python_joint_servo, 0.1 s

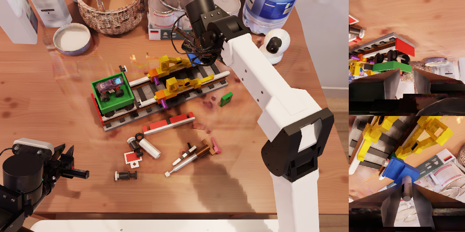R joints 25 131 128 -55 10 53, 515 -71 162, 53 10 -84, 39 85 35, 14. L joints -22 31 22 -27 -8 -7, 229 240 130, 80 -13 -58, 17 99 0, 20. Camera 3 -4 784, 45 -2 -90, 2 -100 3
right.servo_j([0.434, 2.282, 2.230, -0.963, 0.173, 0.921])
right.gripper.move(0.014)
left.servo_j([-0.390, 0.539, 0.385, -0.465, -0.147, -0.119])
left.gripper.move(0.020)

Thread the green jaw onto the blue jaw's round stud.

right.servo_j([0.434, 2.271, 2.224, -0.986, 0.178, 0.927])
right.gripper.move(0.000)
left.servo_j([-0.373, 0.527, 0.396, -0.498, -0.160, -0.130])
